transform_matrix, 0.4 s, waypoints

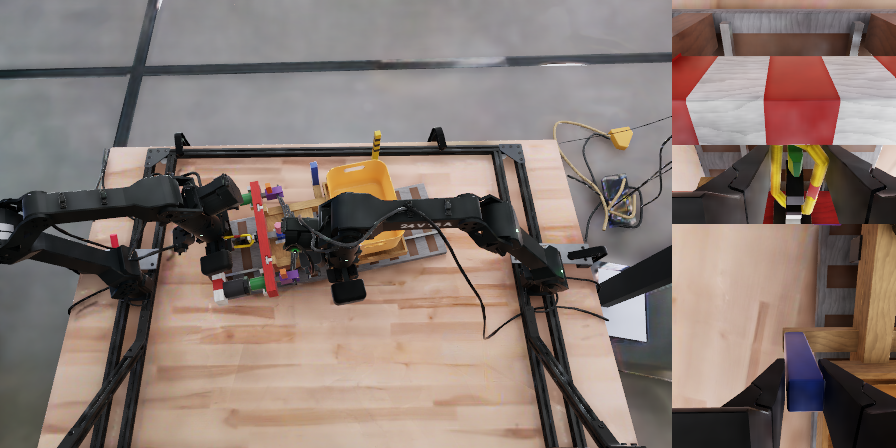R -3 -5 135, -2 9 -100, 98 20 0, 16. L 77 233 99, 5 -25 -97, 98 20 0, 27. Camera -315 -10 1017, 43 1 -90, -1 -100 -1
right matrix: -0.198 0.980 -0.020 -0.003 0.976 0.199 0.093 -0.005 0.095 -0.002 -0.995 0.135; gripper: 0.016
left matrix: -0.197 0.979 0.053 0.077 0.945 0.204 -0.255 0.233 -0.260 0.000 -0.966 0.099; gripper: 0.027

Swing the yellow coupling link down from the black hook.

right matrix: -0.197 0.980 -0.025 -0.003 0.974 0.198 0.109 -0.001 0.112 -0.003 -0.994 0.136; gripper: 0.000
left matrix: -0.196 0.979 0.052 0.077 0.945 0.203 -0.255 0.233 -0.260 0.000 -0.966 0.099; gripper: 0.040
